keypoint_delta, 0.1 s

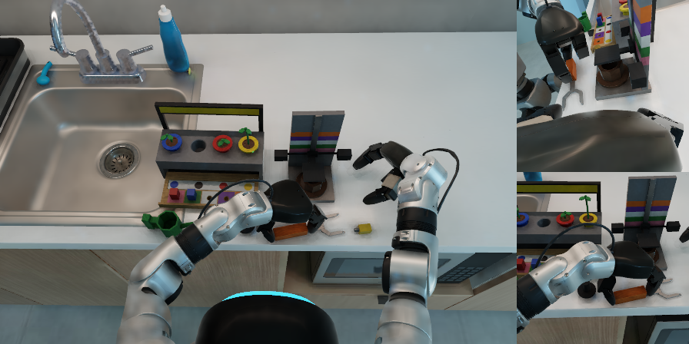R 195 670 379, -87 48 -14, 0 27 96, 93, tips -44 26 119, -49 131 116, -61 44 48. L 53 702 274, 10 90 -42, 98 -2 18, 67, tips 43 46 124, 46 122 118, 60 45 47. Camera 722, -2 86 51, 100 2 0

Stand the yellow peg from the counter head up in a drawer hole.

R499497493504510496504508506t500501500i500500500 L501500501522498502483500494t500499500i500500500
